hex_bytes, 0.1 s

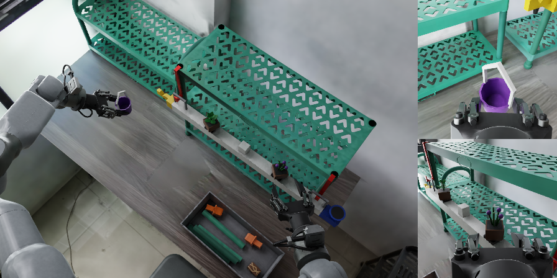R 206 991 339, -12 46 88, 98 -7 17, 61. L -302 1181 692, 66 71 26, 37 0 -93, 54. Camera 1320, 0 90 43, 100 0 0

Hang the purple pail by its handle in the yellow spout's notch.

80080080080080080050E87280F82F7C37EA83FDB5
